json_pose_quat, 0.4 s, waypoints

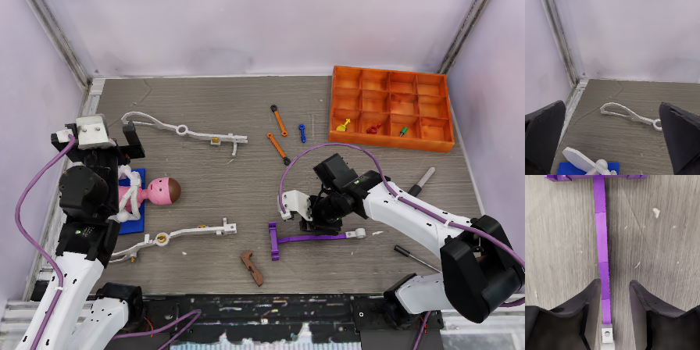R 199 -125 63, 2 50 -87, 100 5 5, 29. L 316 312 329, 98 15 14, 16 -98 -8, 89. Camera -162 -9 962, 49 1 -87, -1 -100 -2
{"right": {"position": [0.199, -0.125, 0.063], "rotation": [0.169, -0.663, -0.703, -0.195], "gripper": 0.029}, "left": {"position": [0.316, 0.312, 0.329], "rotation": [0.085, -0.656, -0.024, -0.749], "gripper": 0.089}}

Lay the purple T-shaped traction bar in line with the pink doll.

{"right": {"position": [0.188, -0.124, 0.060], "rotation": [0.190, -0.657, -0.707, -0.181]}}
